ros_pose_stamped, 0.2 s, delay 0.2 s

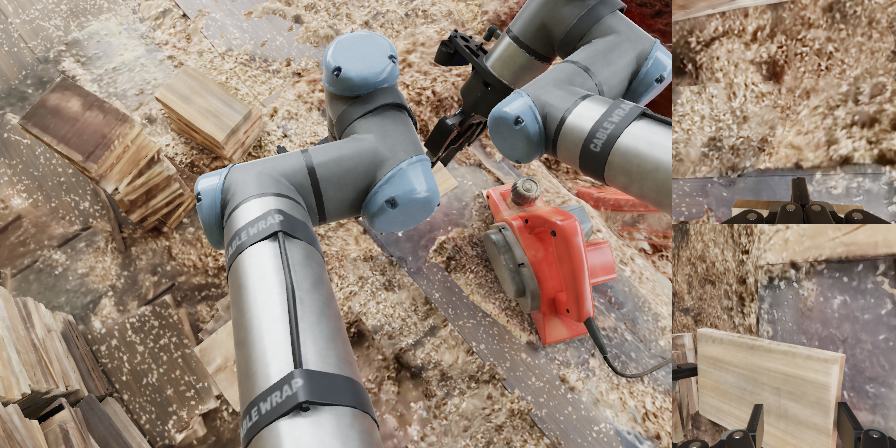R 564 97 96, -32 49 -81, 44 -68 -58, 53. L 494 223 91, -9 -2 -100, 87 48 -9, 0. Camera 194 281 811, 37 -3 -93, -9 -100 0
right_pose: {position: {x: 0.5640, y: 0.0975, z: 0.0961}, orientation: {x: -0.912, y: -0.271, z: 0.090, w: 0.293}}
right_gripper: {position: 0.0529}
left_pose: {position: {x: 0.4940, y: 0.2230, z: 0.0908}, orientation: {x: -0.509, y: -0.859, z: 0.034, w: 0.034}}
left_gripper: {position: 0.0000}

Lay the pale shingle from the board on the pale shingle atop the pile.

right_pose: {position: {x: 0.5403, y: 0.1189, z: 0.1153}, orientation: {x: -0.905, y: -0.287, z: 0.097, w: 0.299}}
right_gripper: {position: 0.0520}
left_pose: {position: {x: 0.4738, y: 0.2380, z: 0.1096}, orientation: {x: -0.505, y: -0.862, z: 0.034, w: 0.034}}
